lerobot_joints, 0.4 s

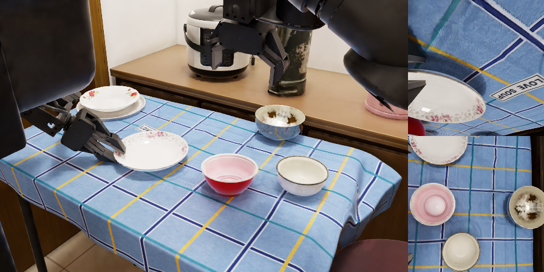R joints 1 -58 16 -139 -140 45 -89, 268 -197 245, 21 11 -97, 7 -99 -9, 107. L joints 39 30 -18 -113 90 19 14, 196 90 29, 48 -58 -66, 43 -50 75, 23. Camera -320 -497 496, 73 48 -49, 55 -83 0
{"right_j1.pos": 0.9, "right_j2.pos": -58.4, "right_j3.pos": 16.4, "right_j4.pos": -138.7, "right_j5.pos": -139.6, "right_j6.pos": 44.8, "right_j7.pos": -88.6, "right_grip.pos": 100, "left_j1.pos": 39.4, "left_j2.pos": 30.2, "left_j3.pos": -18.3, "left_j4.pos": -112.5, "left_j5.pos": 90.2, "left_j6.pos": 18.7, "left_j7.pos": 14.4, "left_grip.pos": 21}

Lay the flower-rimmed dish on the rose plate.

{"right_j1.pos": 0.9, "right_j2.pos": -58.4, "right_j3.pos": 16.4, "right_j4.pos": -138.7, "right_j5.pos": -139.6, "right_j6.pos": 44.8, "right_j7.pos": -88.6, "right_grip.pos": 100, "left_j1.pos": 39.3, "left_j2.pos": 30.1, "left_j3.pos": -18.4, "left_j4.pos": -112.6, "left_j5.pos": 90.0, "left_j6.pos": 18.7, "left_j7.pos": 14.5, "left_grip.pos": 0}
